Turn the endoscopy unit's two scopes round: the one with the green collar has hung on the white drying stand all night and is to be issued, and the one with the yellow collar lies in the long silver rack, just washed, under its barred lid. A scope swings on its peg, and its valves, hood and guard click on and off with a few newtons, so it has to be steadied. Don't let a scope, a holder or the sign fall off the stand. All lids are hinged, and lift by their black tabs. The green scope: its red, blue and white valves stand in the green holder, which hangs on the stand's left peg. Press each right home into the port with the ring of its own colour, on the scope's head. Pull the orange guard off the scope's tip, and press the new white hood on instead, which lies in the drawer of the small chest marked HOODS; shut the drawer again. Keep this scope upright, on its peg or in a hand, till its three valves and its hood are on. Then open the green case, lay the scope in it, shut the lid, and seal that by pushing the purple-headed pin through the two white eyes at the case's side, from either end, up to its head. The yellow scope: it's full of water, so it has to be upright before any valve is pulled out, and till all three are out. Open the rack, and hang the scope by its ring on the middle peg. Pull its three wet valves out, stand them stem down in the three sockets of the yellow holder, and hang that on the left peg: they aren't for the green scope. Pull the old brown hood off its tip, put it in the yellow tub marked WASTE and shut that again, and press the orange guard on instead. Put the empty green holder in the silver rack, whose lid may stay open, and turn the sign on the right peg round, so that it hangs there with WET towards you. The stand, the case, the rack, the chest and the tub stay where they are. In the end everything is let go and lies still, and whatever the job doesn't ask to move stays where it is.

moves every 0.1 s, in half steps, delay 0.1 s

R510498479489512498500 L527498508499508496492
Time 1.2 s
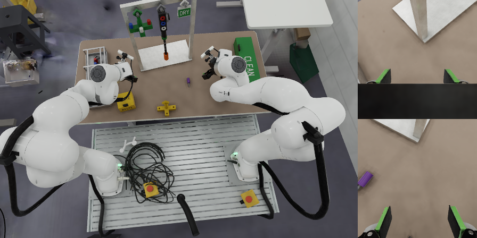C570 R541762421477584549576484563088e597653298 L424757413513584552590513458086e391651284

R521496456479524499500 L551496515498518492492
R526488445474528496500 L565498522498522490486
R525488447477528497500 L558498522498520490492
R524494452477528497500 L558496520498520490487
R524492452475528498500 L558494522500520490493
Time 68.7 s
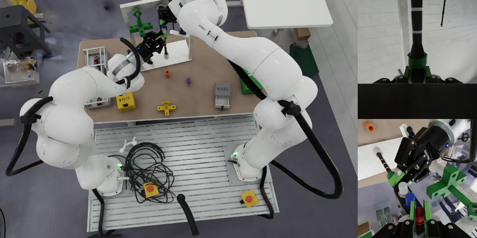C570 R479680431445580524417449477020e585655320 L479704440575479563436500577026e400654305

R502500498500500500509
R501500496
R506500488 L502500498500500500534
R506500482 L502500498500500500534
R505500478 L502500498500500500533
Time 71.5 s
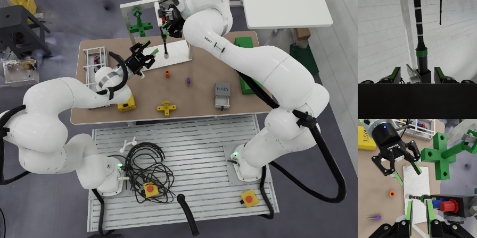C570 R482680420445579526497467594025e592653311 L465713423575480563434487574060e380653296

R522514505489522507500 L480514466510498506500
R546532514497522505500 L479520464512496509500
R561542515499524504500 L472530447514496509500
R555538508497524505500 L467524446515496511500
R554536512497524505500 L470526449513496511500
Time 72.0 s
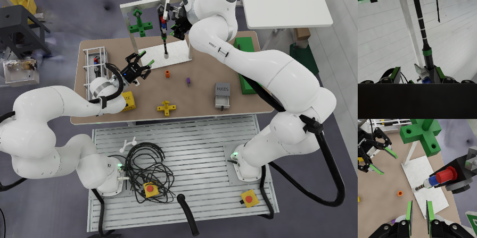C570 R493688424447578534522474594025e596653306 L457719411575480563434472569060e372654290

R557538516497524505500 L472524449515496511500
R556540512497526507505 L485514469545488535500
R554536512497526507505 L494502491573480561500
R556538512497524505505 L505500505579478566500
R554538512497524505500 L501502504579476566500
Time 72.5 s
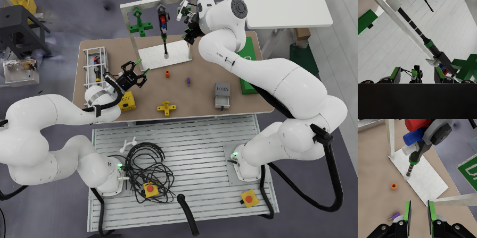C570 R508698428452577543545479587030e601653300 L454722406575480563454416528060e370654285

R555536514497524505500 L498502502579476566500
R555536514497524505500 L500502500579476568500
R555534514497524503500 L500502500581476568500
R555536514497522503500 L500504500581476568500
R555534514497522503500 L500502500581476568500
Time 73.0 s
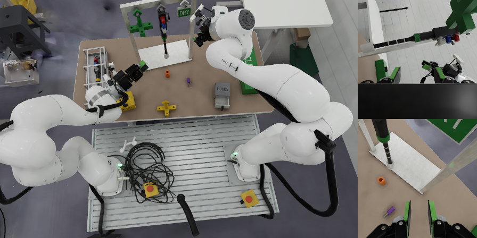C570 R523708432460577550564484575031e603653296 L454722406575480563516413454060e374653282

R557534518497524505500 L500502500583476569500
R555534518497524503500 L473514506541482554500
R553534517497522503500 L445528510498486537500
R555532518497520503500 L432520509483486533494
R556532520497520503500 L438520506482488529494
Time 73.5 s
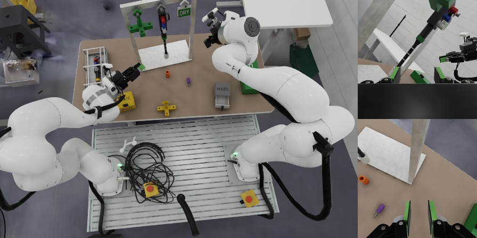C570 R538716437468577555579489561031e602653295 L442726408571500571556438445056e374654276

R556532522496522501500 L443530509482488531493
R555532524496520501500 L441528511484488530500
R553532525496520501500 L441524509482488529494
R555532524496520501500 L442524507482488529500
R555530524496520501500 L441524509482488531494e517496494
